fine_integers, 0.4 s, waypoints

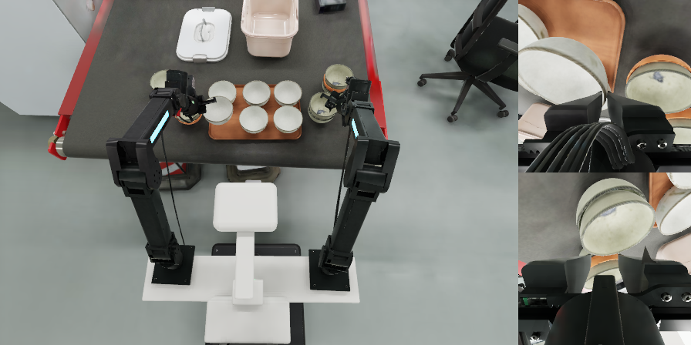R 561 -295 120, 67 8 -74, 27 90 34, 34. L 520 198 130, 48 -20 -85, -7 96 -26, 6. Camera -42 -40 937, 36 2 -93, 4 -100 -1
56086,-29454,11979,4963,23752,3000,3439,51976,19799,12967,-1802,26260,-3316,611

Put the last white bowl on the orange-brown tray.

56713,-31520,10606,5335,23580,3107,3610,52420,18910,11437,-1326,25931,-3314,0
